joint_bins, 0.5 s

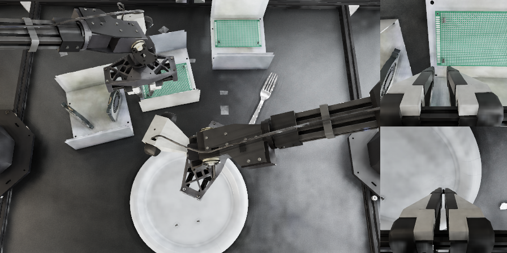R joints 4 24 5 -1 62 30, -32 -27 45, 1 -1 -100, 91 -41 2, 3. L joints 25 19 18 -6 57 -73, 149 109 33, -10 0 -99, 20 -98 -3, 16. Camera -161 11 788, 29 -1 -96, 0 -100 1

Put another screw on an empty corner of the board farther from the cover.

112 88 170 119 115 147 0 126 111 113 129 160 125 78
